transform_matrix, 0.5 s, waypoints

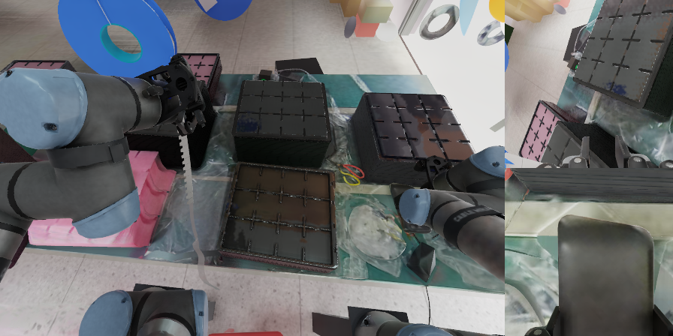R 384 -470 61, 8 1 -100, 4 -100 -1, 77. L 443 189 430, 78 -12 -62, -61 -38 -69, 27. Camera 66 1 750, 53 9 -84, 9 -99 -4
right matrix: 0.996 0.043 0.084 0.384 0.042 -0.999 0.010 -0.470 0.084 -0.007 -0.996 0.061; gripper: 0.077
left matrix: 0.149 -0.611 0.778 0.443 -0.916 -0.381 -0.124 0.189 0.372 -0.694 -0.616 0.430; gripper: 0.027

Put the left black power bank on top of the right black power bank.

right matrix: 0.990 0.113 0.084 0.365 0.113 -0.994 0.008 -0.611 0.085 0.002 -0.996 0.051; gripper: 0.056
left matrix: 0.149 -0.612 0.777 0.442 -0.916 -0.381 -0.125 0.189 0.372 -0.693 -0.617 0.429
